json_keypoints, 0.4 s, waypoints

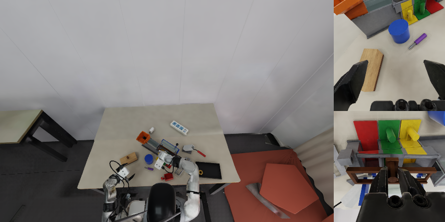R 341 12 110, 36 -5 -93, 48 87 14, 14. L 232 250 132, 69 -44 -57, -69 -64 -34, 82. Camera -47 -39 1093, 65 4 -76, 3 -100 -3
{"right": {"points": [297.5, 17.8, 222.0, 332.9, -2.3, 107.9, 349.2, 27.0, 112.8]}, "left": {"points": [149.6, 303.6, 200.5, 197.3, 217.8, 114.7, 267.7, 282.6, 149.5]}}

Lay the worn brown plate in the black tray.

{"right": {"points": [268.6, -14.4, 258.5, 300.1, -17.2, 142.3, 307.9, 0.9, 145.7]}, "left": {"points": [149.6, 303.6, 200.5, 197.3, 217.8, 114.7, 267.7, 282.7, 149.5]}}
